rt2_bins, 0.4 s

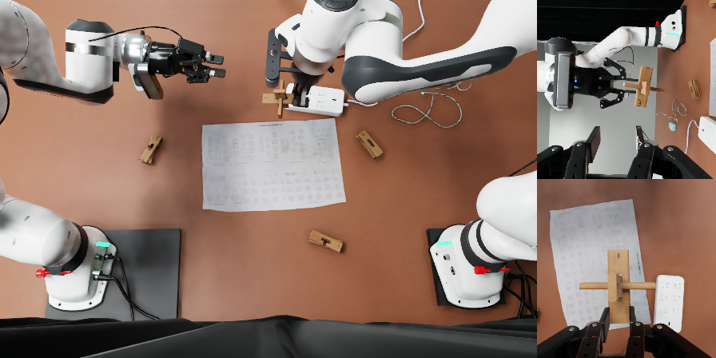R 331 -53 287, 6 10 -99, 100 -8 6, 27. L 399 133 313, -17 -99 1, -4 -1 -100, 46. Camera -165 29 1102, 33 -1 -94, -1 -100 1

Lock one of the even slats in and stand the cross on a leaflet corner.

0 128 99 95 88 96 105 255 128 127 128 128 128 128 123
